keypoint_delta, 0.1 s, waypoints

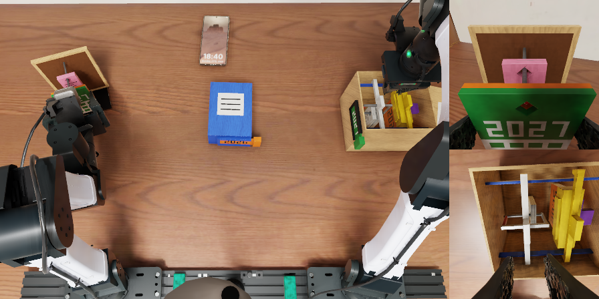R 352 697 384, 0 100 1, 100 0 1, 25. L -335 752 383, -29 21 93, 95 0 30, 74. Camera 883, 0 94 34, 100 0 0

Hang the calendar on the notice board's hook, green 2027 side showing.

R500500501504499500495500500 L498501504460500487538500511
